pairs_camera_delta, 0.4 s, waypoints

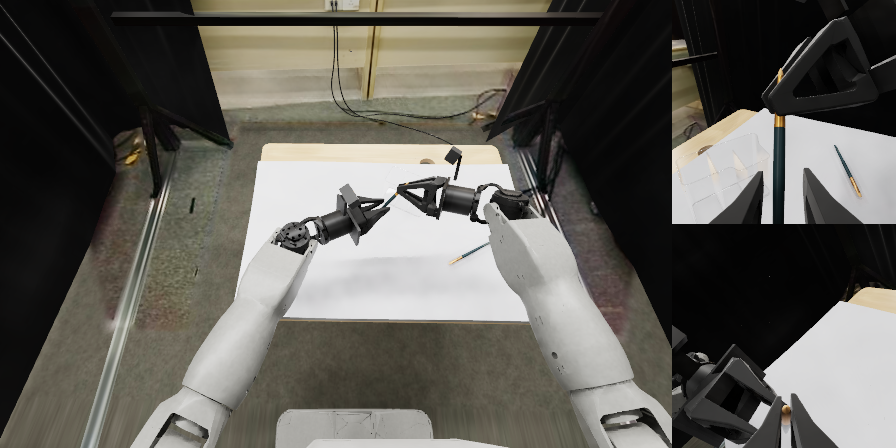R 146 -75 725, -92 -22 33, 39 -35 85, 6. L 104 -40 746, 90 -36 24, 43 78 -46, 24. Camera 819, 0 -51 -86

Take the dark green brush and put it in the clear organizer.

R: position x=+5 y=-4 z=-3 rotation rx=-0.1 ry=-0.3 rz=-0.8 grip=-6 | L: position x=-8 y=+3 z=-2 rotation rx=-0.2 ry=+0.2 rz=+0.2 grip=+6
